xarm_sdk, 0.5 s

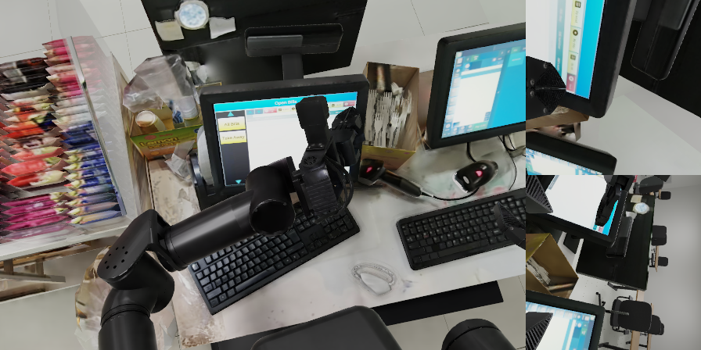R 269 -447 395, 90 35 -28, 37 -93 3, 103. L 493 -225 315, 64 -54 -54, -28 -83 48, 0. Camera 177 39 1145, 26 -6 -96, -22 -97 0
right.set_servo_cartesian([269.0, -446.9, 395.4, 173.3, -73.7, 28.2])
right.set_gripper_position(850)
left.set_servo_cartesian([493.2, -225.1, 315.1, 138.4, -43.4, 12.5])
left.set_gripper_position(0)

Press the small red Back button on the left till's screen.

left.set_servo_cartesian([498.0, -226.5, 310.6, 138.6, -43.4, 12.2])
